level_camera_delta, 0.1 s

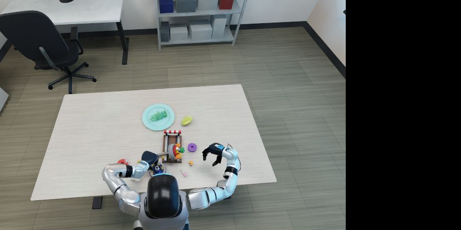R 198 1065 398, -48 57 -67, -81 1 59, 44, tips -56 55 113, -54 107 120, -62 49 36. L -131 1142 404, 6 100 -6, 59 1 81, 19, tips 1 68 123, 1 96 129, 42 42 54. Camera 1215, -1 83 56, 100 1 0

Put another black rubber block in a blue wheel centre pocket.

R500500500500500500505t500500500i500500500 L500503500508498494482t500500500i500500500
